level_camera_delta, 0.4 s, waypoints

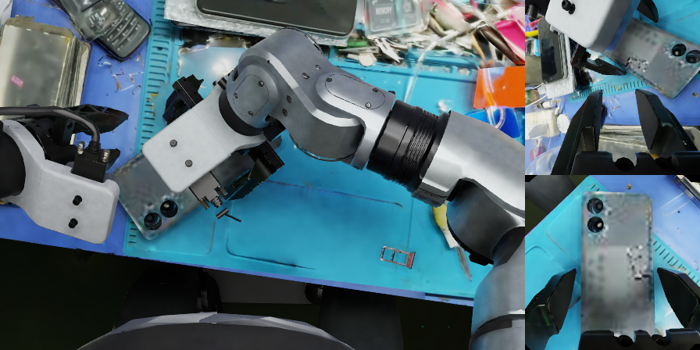R -46 675 30, -42 84 -34, -59 3 81, 81. L -115 600 43, 59 77 23, -29 48 -83, 31. Camera 697, 2 100 2, 100 -2 0

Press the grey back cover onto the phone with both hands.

R513484506500510503501 L509519488482496501499
